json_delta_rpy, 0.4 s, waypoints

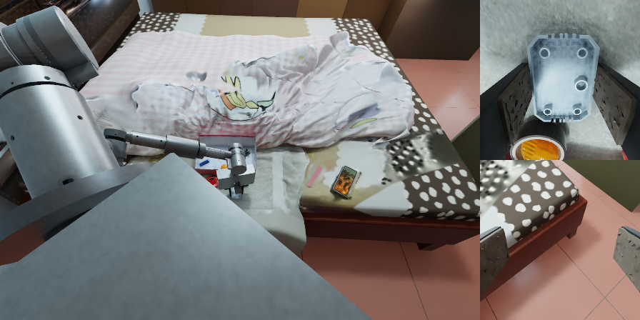R 729 -409 272, 74 -1 -68, -1 -100 0, 78. L 429 395 14, 0 1 -100, -82 58 1, 44. Base. Head 42 53. Camera 68 41 914, 45 41 -80, 67 -74 0

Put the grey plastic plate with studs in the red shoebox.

{"right": {"position": {"x": -0.1, "y": -0.1, "z": 0.0}, "rotation": {"roll": 0.0, "pitch": 0.1, "yaw": -0.1}}, "left": {"position": {"x": 10.4, "y": 17.6, "z": 61.4}, "rotation": {"roll": 0.2, "pitch": -1.0, "yaw": -1.6}, "grip": 0.48}}
